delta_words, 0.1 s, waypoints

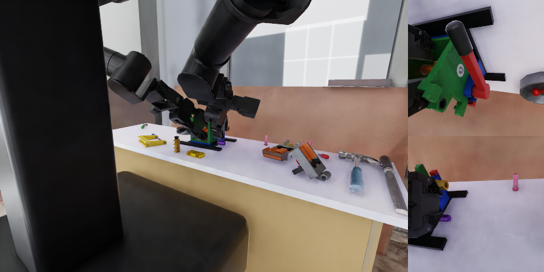R 66 176 749, 19 68 71, -36 72 -59, 0. L 13 176 780, 66 60 45, 33 -77 54, 29. Camera 231, 0 25 97, 100 0 0

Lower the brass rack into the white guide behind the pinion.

R right 1 tipaway 0 L right 1 up 1 tipaway 0 open 1
